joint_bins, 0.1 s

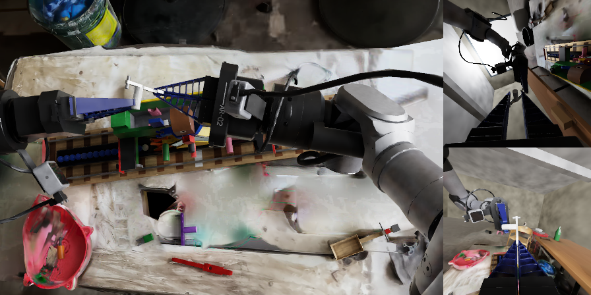R joints -41 -44 61 -66 -3 -66 -56, 379 -11 303, 12 96 25, 97 -17 19, 4. L joints -17 46 -20 -105 -59 -51 95, 350 22 330, 13 -97 -19, 24 21 -95, 26. Camera 142 -205 855, 26 17 -95, 3 -99 -17

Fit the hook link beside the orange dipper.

128 128 128 128 128 128 128 0 127 128 127 128 127 128 128 67
